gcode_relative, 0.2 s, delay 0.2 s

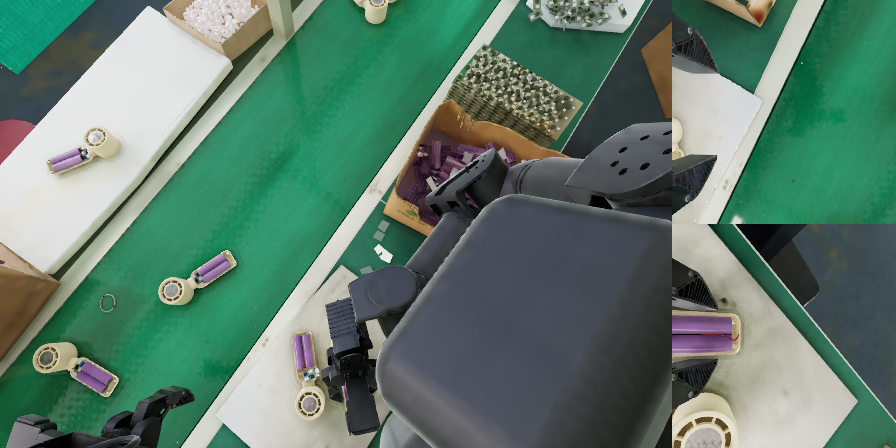R 46 138 33, -41 29 -87, 58 81 0, 47. L 232 349 178, -11 -7 -99, 58 -82 0, 75. Camera 164 58 851, 17 -18 -97, -72 -70 0

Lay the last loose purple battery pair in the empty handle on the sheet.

T1 G91 G1 X-2.7 Y-3.7 Z1.9 A0.1 B0.0 C0.1 S47.0
T2 G91 G1 X0.0 Y0.0 Z0.0 A0.0 B0.0 C0.0 S75.7
